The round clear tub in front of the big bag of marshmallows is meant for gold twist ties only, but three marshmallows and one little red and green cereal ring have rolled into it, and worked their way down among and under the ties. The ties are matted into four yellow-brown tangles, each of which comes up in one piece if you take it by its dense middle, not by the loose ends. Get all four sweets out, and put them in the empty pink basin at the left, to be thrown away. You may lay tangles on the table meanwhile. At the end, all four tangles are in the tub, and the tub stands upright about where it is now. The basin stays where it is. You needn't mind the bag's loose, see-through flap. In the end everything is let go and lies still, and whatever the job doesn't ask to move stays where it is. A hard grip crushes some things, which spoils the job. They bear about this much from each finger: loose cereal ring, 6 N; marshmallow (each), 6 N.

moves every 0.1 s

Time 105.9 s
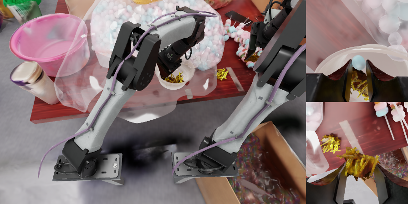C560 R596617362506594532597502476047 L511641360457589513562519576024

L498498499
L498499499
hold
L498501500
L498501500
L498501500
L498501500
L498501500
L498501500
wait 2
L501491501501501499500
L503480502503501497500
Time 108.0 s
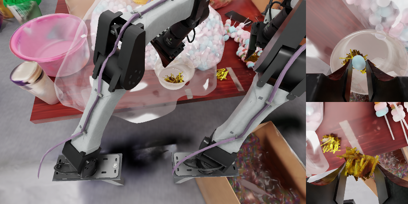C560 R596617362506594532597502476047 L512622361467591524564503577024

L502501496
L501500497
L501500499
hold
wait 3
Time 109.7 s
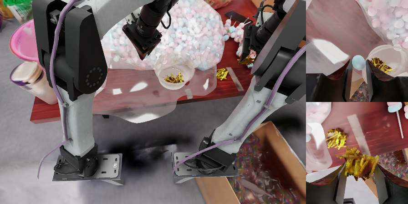C560 R590618360504595532598502482047 L488607358469591528569502572024

R448486510516477499500 L429477526508517502500
R425482511520469499500 L430479530509519502500
R417478516524464499500 L430480533509520502500
R418479518525463500500 L431484537509521501500
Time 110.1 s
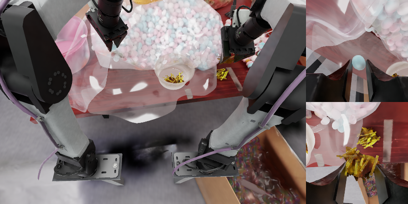C560 R567616360493589544599502512047 L462601362469589534577503564024

R418482518525463500500 L432486542509522500500
R421484518524465500500 L434492547509522500500
R423485517523466500500 L435494551509523500500
R429486515522469501500 L437496555510524501500
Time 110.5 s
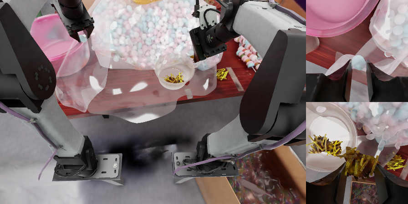C560 R542614362475581553588497546047 L437599369472588539585503553024

R434487514521471501500 L436498562511524501500
R438491512521472502500 L435500567512524501500
R440493511521473502500 L433500567512523501500
R451501511515479502500 L432504565513523502500
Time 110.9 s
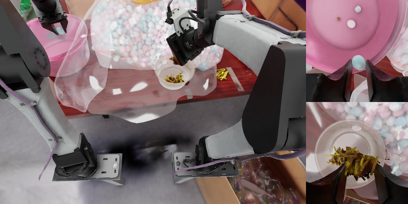C560 R523616363460574554573490568047 L414600382479586546592502539024

R462507512509484501500 L432509563513524502500
R476515514503490501500 L444531555510520501500
R485527512497494500500 L455550550508516500500
R489534510493496500500 L472567540506512499500
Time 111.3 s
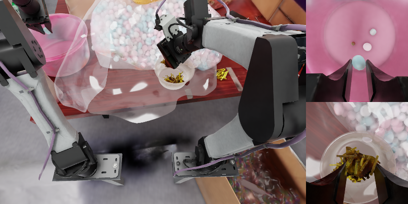C560 R517622364456575549566490574047 L397610391485586549597502526024

R490534509493496500500 L481574537507509499500
R490532510493496500500 L486570531507506499500
R489531511493497501500 L486562530508504499500
R489526512494497501500 L486547529510503500500
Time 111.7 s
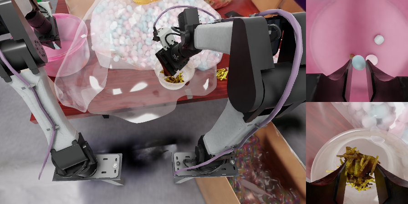C560 R516635363458582538566499576047 L396631394489588546598502521024

R489521513495497501500 L487537526511502500500
R489512512498497502500 L489527523510502500500
R490507510501497502500 L489521522510502500500
R492503508502497502514 L490516521509502499517
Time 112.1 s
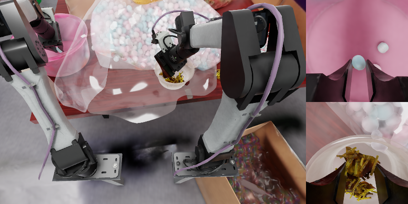C560 R516639365458584534565501576048 L395636396488586549598502521026

R492503507501498502510 L492515518508502499517
R492503506501498502507 L492514516507501498512
R492503506501498502500 L493514515506501498500
R492502506501498502500 L494514515506501498500
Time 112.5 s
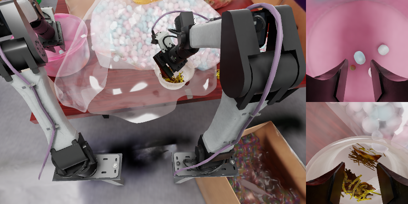C560 R515639365458584534565502576058 L395636396488586550598502521040

R493502506501498502500 L493514515506501498500
R494501506502498502500 L494512513505501499500
R495498506502498502500 L495505511505501500500
R496497505 L497498510505501501500
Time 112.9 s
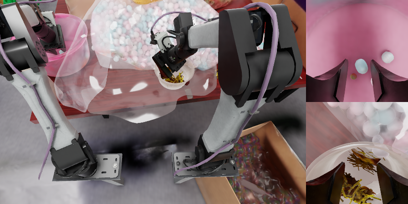C560 R514640366456583534564502577058 L393641398490585552598499520040

R498498503 L499495508504501501500
L500497503
hold
hold
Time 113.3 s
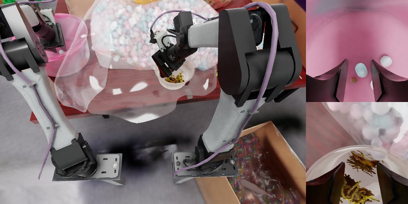C560 R513639367455583535563502577058 L393640400490583555598499520040

L501499498
hold
L500499499
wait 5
R502488498503501501500 L501485498
R504475497507501501500 L502470497501500501500
R508467495509504501500 L503445495503500502500
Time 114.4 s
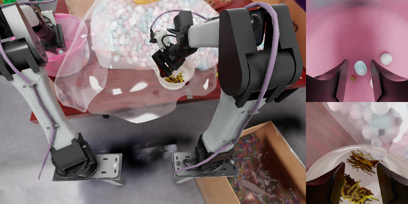C560 R513638367455582536563500578058 L394641398491585552598499519040

R512461494511506502500 L503418497506500503500
R519470494502518498500 L503391498510500505500
R524483494492530495500 L504379497512500506500
R531496492483541493500 L515389478510500504500
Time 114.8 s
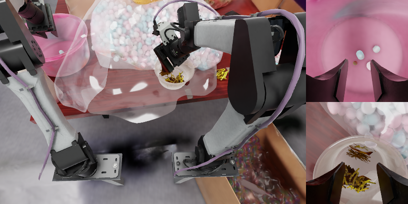C560 R516629367461581544572497569058 L394615399488579560598501519040

R536498491479546492500 L525406461506500502500
R535502491481540492500 L535434444
R533508488482533493500 L540456436
R529508488487523494500 L537476443
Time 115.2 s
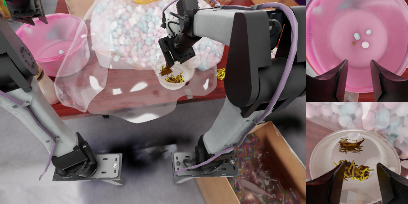C560 R522629367477588542590502544058 L402594383486577563598502519040

R527505491491516495500 L531483456
R525501494495511496500 L518488476
R523500497496508497500 L510493487
R522500498497506497500 L505494494
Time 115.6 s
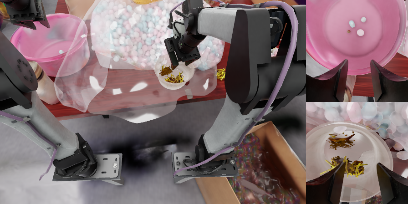C560 R528629366482590540593503536058 L407591376488577562598502518040

R520500499497505497500 L504495496
R519500498497504497500 L504495496
R519500498497503496500 L504495496
R516500497497502496500 L503494496
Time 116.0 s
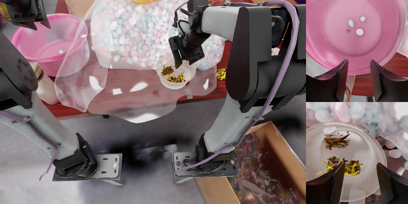C560 R531629367483590540594503534058 L407592375488578562598501518040

R513501496497501497500 L502494496
R510501495497501497500 L500494497
R509501494497502497500 L499497499
R508500494497502498500
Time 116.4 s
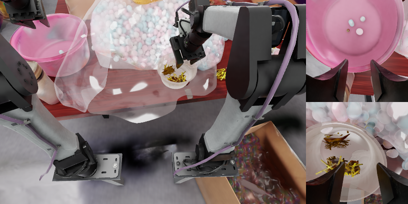C560 R532629368483590540594502534058 L408590374487577563598501520040

R508500494497502498500
R507500495498502498500
R506500497
R504500498
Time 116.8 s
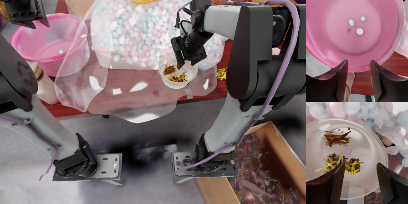C560 R533629366484591538594503533058 L408590374486577562598501520040

R502500499
hold
hold
hold
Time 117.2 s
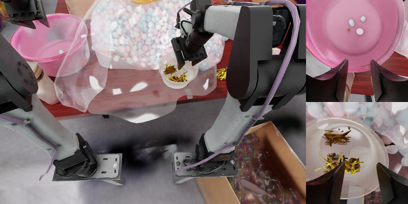C560 R534630366485591538594502533058 L408590374486577562598501520040

hold
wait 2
R500487500504500500500
R500475501508500500500
R507462501512504501506
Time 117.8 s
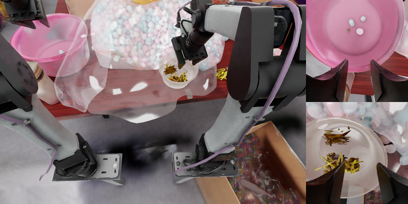C560 R534627366486590540595501532058 L408590374486577562598501520040

R514452501516507502506
R532462500511520503511
R546478498505532504507
R556495497500541505500
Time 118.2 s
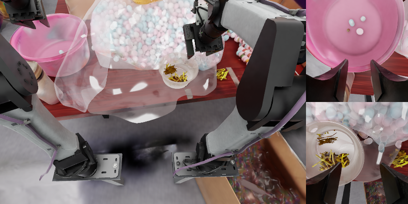C560 R545616367494585553599498513069 L408590374486577562598501520040

R558499496498544506500
R556503498499545506500
R554507500499546507500
R547520502499546507500
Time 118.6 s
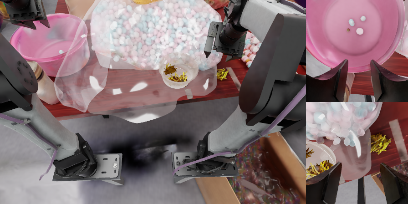C560 R564617365514586549595502469069 L408590374486577562598501520040

R542531502499546507500
R532532503500540505500
R525531506502534503500
R515521507504523502500
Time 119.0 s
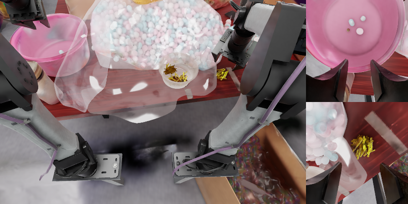C560 R574626363526589538578504438069 L408590374486577562598501520040

R509513506504514501500
R505507506504508500500
R504505506503506500500
R503506505503505500500
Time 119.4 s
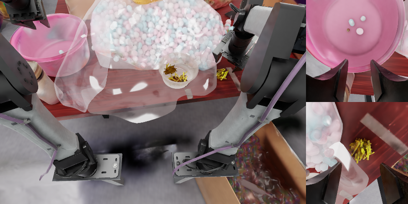C560 R575627364528588537573505432069 L408590374486577562598501520040

R502506504502504500500
R502506503501503500500
R501505502
R500503501
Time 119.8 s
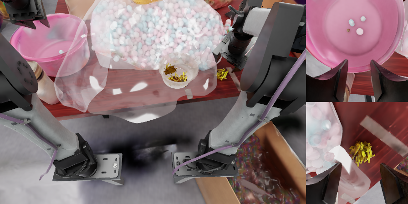C560 R576629364529588537571506430069 L407590374486577562598501520040

hold
hold
hold
hold
R501506502498499501500
